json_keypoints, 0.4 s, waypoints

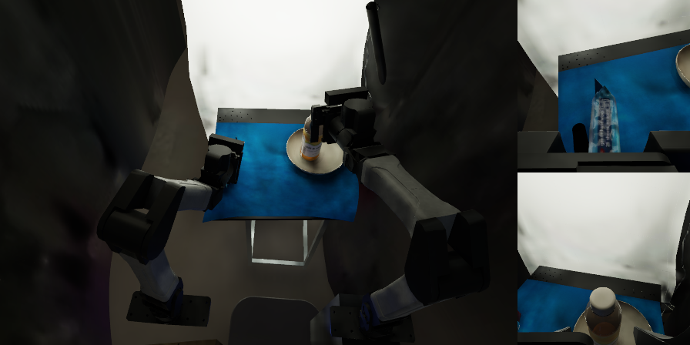R 462 -122 209, 90 24 -36, 26 -97 0, 73. L 411 146 47, 86 -12 -49, -18 -98 -8, 26. Camera -123 27 852, 55 3 -84, 7 -100 1
{"right": {"points": [353.6, -151.3, 252.3, 449.5, -77.0, 209.3, 473.9, -167.0, 209.2]}, "left": {"points": [307.3, 160.8, 106.1, 406.6, 124.0, 45.2, 414.8, 168.8, 48.7]}}

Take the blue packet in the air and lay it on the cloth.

{"right": {"points": [370.2, -147.5, 247.1, 465.6, -72.7, 203.5, 490.2, -163.4, 203.1]}, "left": {"points": [307.4, 161.6, 106.2, 403.0, 106.4, 44.0, 418.4, 186.4, 50.3]}}
